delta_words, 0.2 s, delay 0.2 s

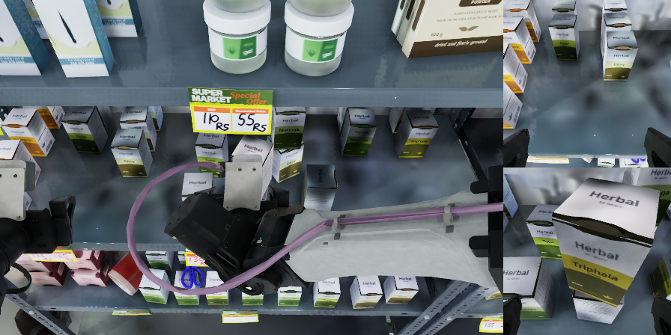R -15 516 369, -1 43 90, 100 -1 1, 90. L -324 494 333, 0 47 88, 100 0 0, 77. Camera 672, 0 77 63, 100 0 0

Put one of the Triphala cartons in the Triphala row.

R right 7 down 4 away 20 tipaway 1 cw 10 tipright 2 L right 4 up 2 near 3 cw 1 open 1
